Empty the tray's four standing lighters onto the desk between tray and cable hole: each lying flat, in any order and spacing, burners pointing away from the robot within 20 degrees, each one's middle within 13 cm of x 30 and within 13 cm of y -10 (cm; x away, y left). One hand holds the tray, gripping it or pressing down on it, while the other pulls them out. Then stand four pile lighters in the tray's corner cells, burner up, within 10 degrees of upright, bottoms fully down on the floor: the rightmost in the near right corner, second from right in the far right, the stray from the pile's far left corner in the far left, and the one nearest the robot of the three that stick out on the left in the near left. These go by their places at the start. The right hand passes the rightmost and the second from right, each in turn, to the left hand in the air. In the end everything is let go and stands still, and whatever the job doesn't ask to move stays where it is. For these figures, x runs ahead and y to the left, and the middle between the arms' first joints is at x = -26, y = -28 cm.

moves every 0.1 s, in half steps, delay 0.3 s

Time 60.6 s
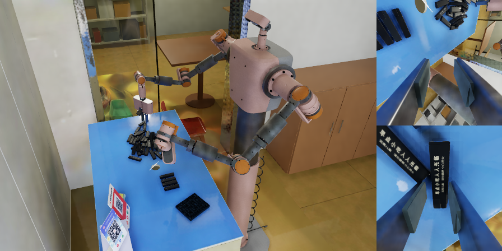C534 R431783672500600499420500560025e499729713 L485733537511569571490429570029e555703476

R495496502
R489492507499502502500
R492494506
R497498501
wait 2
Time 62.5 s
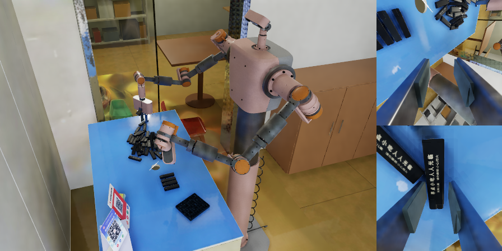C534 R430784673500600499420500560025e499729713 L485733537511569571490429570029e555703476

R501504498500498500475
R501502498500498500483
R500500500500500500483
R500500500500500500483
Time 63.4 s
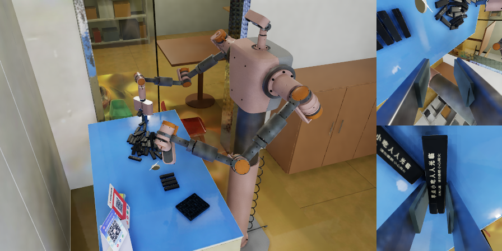C534 R431783673500600500420501560018e499728712 L485733537511569571490429570029e555703476

R499458497497534484490
R498474499501558490490
R498490499508584496490
R501498498510590497490
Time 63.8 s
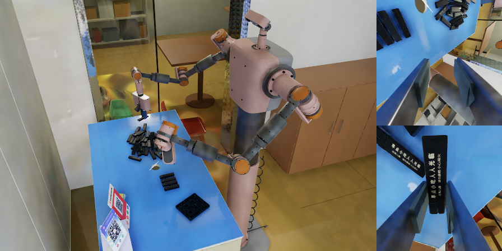C534 R431774673510599497437509577018e495725709 L485733537511569571490429570029e555703476

R501500498510590497490
R499498497510592497490
R501500498508592496490
R501500496508590496490
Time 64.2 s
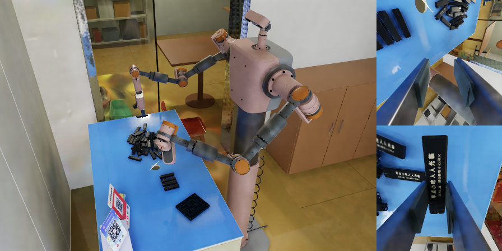C534 R430772673510599497499503600018e494725704 L485733537511569571490429570029e555703476

R501500496510590497490
R501498498510592497490
R501498498510592497490
R501498498510590497490
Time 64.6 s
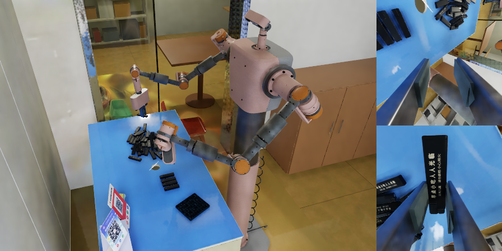C534 R430773673510599497564496577018e496726698 L485733537511569571490429570029e555703476

R501498498510590497490
R501500498504550499490
R501500496500512500490
hold
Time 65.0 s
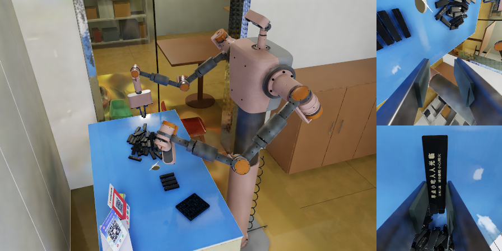C534 R430772673510599497598491517018e497727692 L485733537511569571490429570029e555703476

hold
hold
R496500492497500501490e501500498
R495500466496500505490e503502491
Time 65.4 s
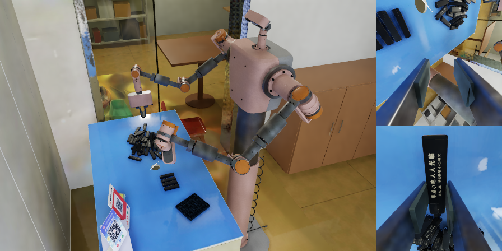C534 R430772673510599496599491512018e498727689 L485733537511569571490429570029e555703476

R493500430493502508490e507504481
R494496392489504513490e510504472
R500494358484504515490e515506463
R511488328479502516490e519506458
R525480305474504512490e521506452
R545470287469504510490e525506449
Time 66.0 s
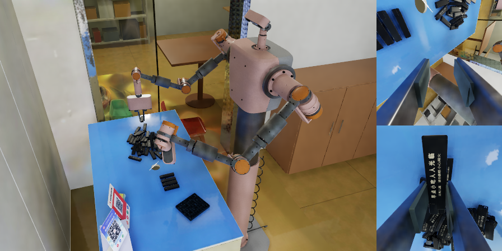C534 R429772652501599488600500508018e500728684 L485733537511569571490429570029e555703476

R567462278466504507490e529506449
R589454275463504502490e531506449
R610446282462502495490e531504449
R626440297462500488490e530502451
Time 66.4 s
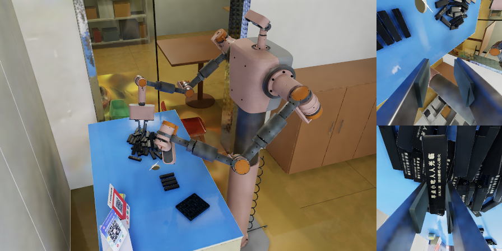C534 R437766610493594467600508501017e505729675 L485733537511569571490429570029e555703476

R636436317465500485490e529500455
R637436343468500482490e527500461
R630442370473498482490e525500466
R610450399479498482490e521498471
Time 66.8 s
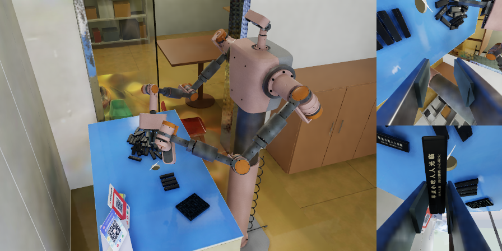C534 R461754568498582443600500496017e511730666 L485733537511569571490429570029e555703476

R584462430486498486490e514498478
R553476459492498493490e508500488
R522490485e504500495
R505498498
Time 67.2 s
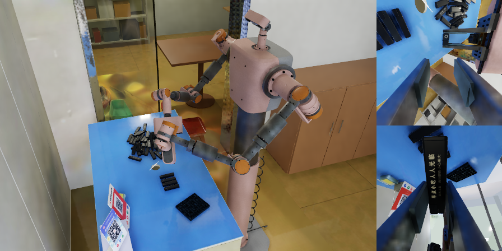C534 R483744547508572431599487498018e515730660 L485733537511569571490429570029e555703476

hold
hold
hold
L499506510
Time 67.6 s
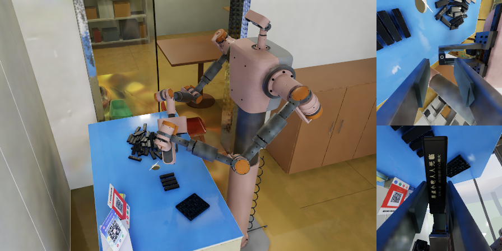C534 R486743545509571430599486498018e516729659 L485733537511569571490429570029e555704476

L495512519
L496510516
L501512515
Re486498510 L503516516
Re483496511 L504520518
L504518518
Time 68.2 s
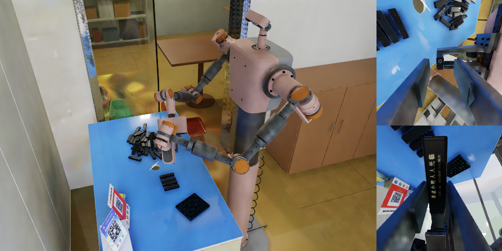C534 R486743545509571430599486498018e515729659 L484735540511569571490429570029e555705477

L502510511500502500471
L501504504500500500471
L498502499500500500489
L500500500500500500491
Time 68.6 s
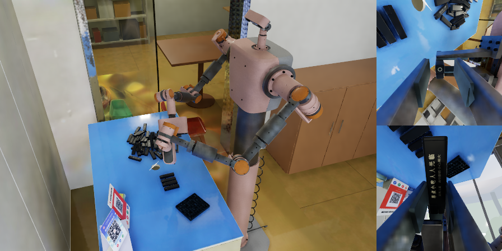C534 R487743545510571430599485499018e514729660 L485739543512569571490430570010e555706478

L499500502500500500491
L500500500500500500491
R501500498500500500517
R501500498500500500517
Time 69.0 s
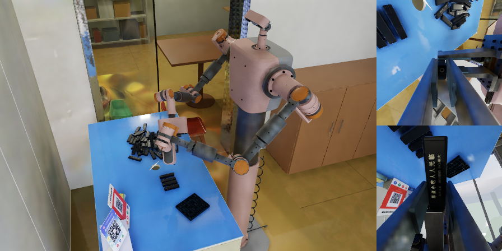C534 R487743545510571430599485499018e514729660 L485739543512569571490430570009e555707479

R500500500500500500509
hold
hold
hold
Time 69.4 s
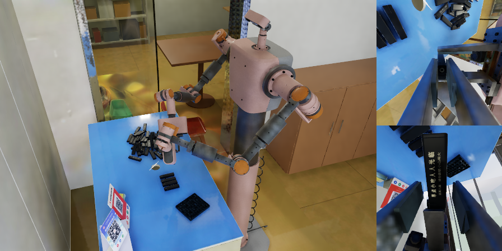C534 R487743544509571430599485498034e514729660 L485739543511569571490429570009e555706479

R495492507 L499490497
R492484516 L499478496
R490482516 L499476496
R492480516 L499488497
R496478518 L499496497
R498484512
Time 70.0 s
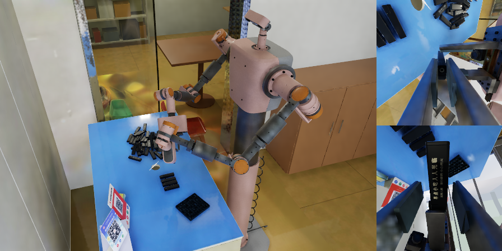C534 R486741546510571430599485499034e513729661 L485736543512569571490429570009e555706478

R500484506508498503500
R502480507516498504500
R500476506518498504500
R501482503511498504500
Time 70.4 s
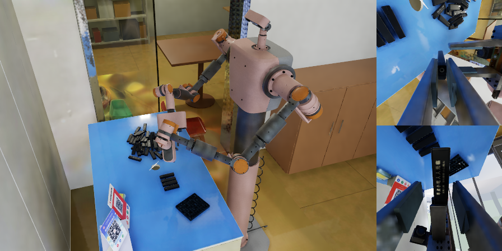C534 R485737549510572431599485499034e511727661 L485735543512569571490429570009e554705478

R499486502509498503500
R499486504510498501500
R499484504510498501500
R499484504508498503500e500482477
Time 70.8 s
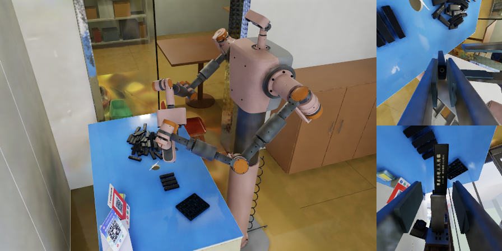C534 R485733550509578439599488498034e506722657 L485735543512569571490429570009e554705478

R499486504508498503500e506486477
R501488503508500501500
R502490501
R499490502504500501500
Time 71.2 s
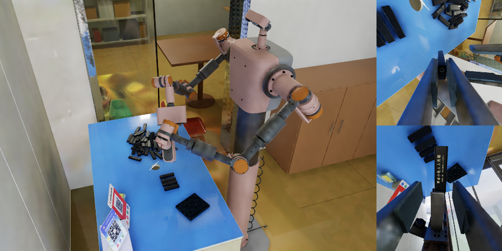C534 R485731551508583444599489499034e505718654 L485735543512569571490429570009e554705478

R499492502506500502500
R499492502
R499494502504498499500e509492482
R499494502e511494483
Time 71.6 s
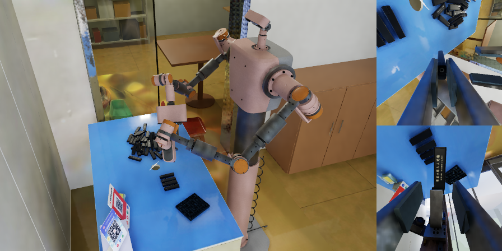C534 R485729552508585447600490499034e505716651 L485735543512569571490429570009e554705478

R502492501504500499500
R501496503
R500496500
R500496500504500501500
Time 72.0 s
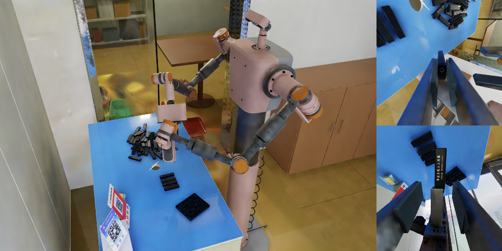C534 R485727552508586450600490499034e505714648 L485735543512569571490429570009e554705478

R499494502
R499494502
R499496502504500501500e509496486
R499496502e510494484
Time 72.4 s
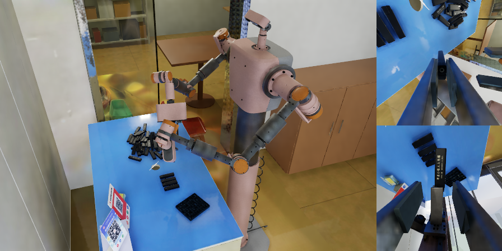C534 R485726552507587452600491499034e505712647 L485735543512569571490429570009e554705478

R502494501503500499500
R500496500504498499500
R500494500
hold
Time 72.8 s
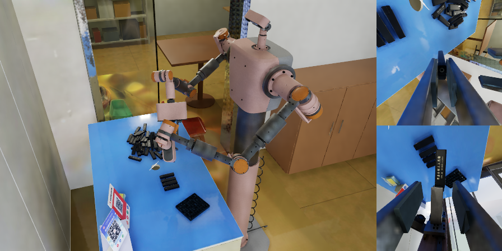C534 R485726553507588454600491499034e506711645 L485735543512569571490429570009e554705478

hold
hold
hold
hold
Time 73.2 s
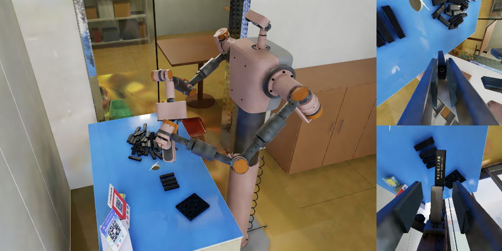C534 R485725553507589455600492499034e504711646 L485735543512569571490429570009e554705478

R485510512501500503500e495504509
R450540546507500505500e481516536
R404578597514502507500e464530572
R366612649521502507500e453540608
R351634697524502509500e450546639
R352644740529502508500e456546663
R367642771534500506500e468538673
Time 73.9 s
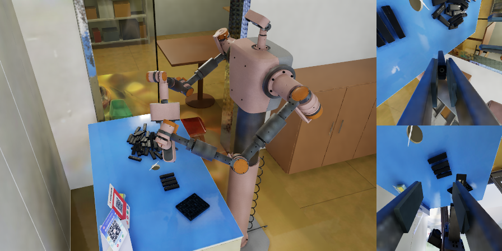C534 R468737570503592462600497501034e499715659 L485735543512569571490429570009e554705478

R424584670521502501500e483518607
R442572673521502501500e492512605
R442580719525496501500e500512632
R444582750530500498500e506506644
